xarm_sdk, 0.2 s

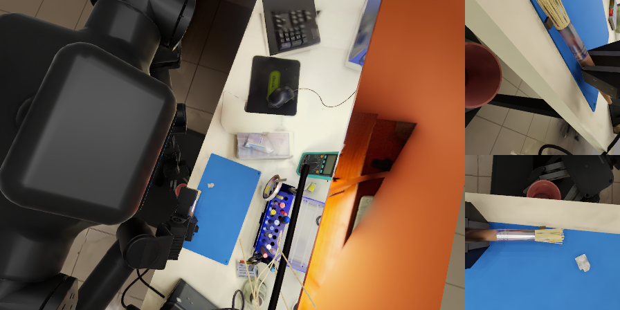R 120 -117 25, -1 18 -98, 100 6 1, 14. L 59 -45 -83, 49 -71 -50, -82 -57 0, 53. Camera 237 -18 952, -6 16 -99, 94 33 0
right.set_servo_cartesian([120.3, -117.1, 25.3, 179.7, -10.1, 93.7])
right.set_gripper_position(108)
left.set_servo_cartesian([59.2, -44.9, -82.7, -180.0, -60.0, -55.2])
left.set_gripper_position(426)

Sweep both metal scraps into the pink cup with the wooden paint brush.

right.set_servo_cartesian([115.8, -118.3, 24.2, 180.2, -9.8, 93.6])
right.set_gripper_position(0)
left.set_servo_cartesian([59.3, -45.1, -82.8, -179.9, -60.0, -55.3])
left.set_gripper_position(304)
